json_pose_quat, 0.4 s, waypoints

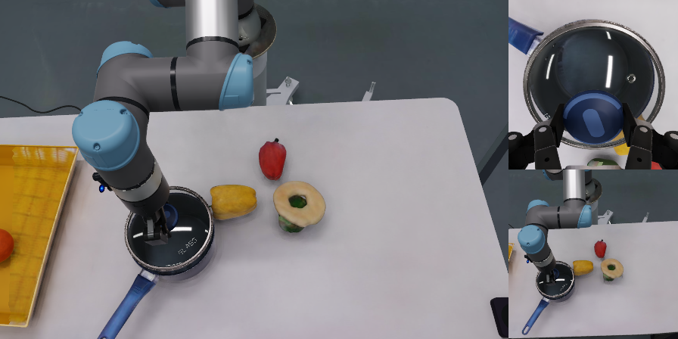R 615 202 149, -1 0 -100, -82 -58 1, 59. Camera 777 519 876, -40 -26 -88, -47 88 -5
{"arm": {"position": [0.615, 0.202, 0.149], "rotation": [0.003, 0.888, -0.460, -0.004], "gripper": 0.059}}

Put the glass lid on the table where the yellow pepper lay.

{"arm": {"position": [0.519, 0.327, 0.160], "rotation": [0.000, 0.888, -0.460, -0.002], "gripper": 0.018}}
